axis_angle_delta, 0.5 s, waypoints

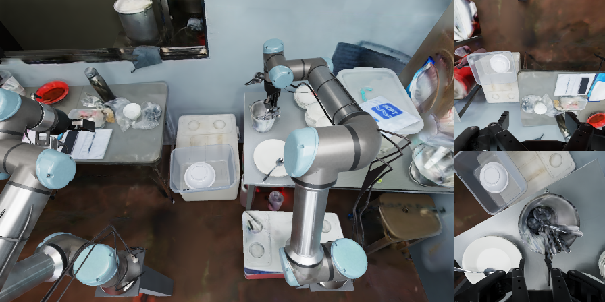R 660 -245 204, -6 -13 -99, 85 -53 2, 33. L 382 461 424, 48 2 -88, 1 100 3, 88. Camera -133 -27 1054, 55 0 -84, -2 -100 -2

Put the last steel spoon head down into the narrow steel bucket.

right position: -18.1 3.7 -2.9; rotation: 0.22 -0.37 -0.90 56.4; gripper: 3.4
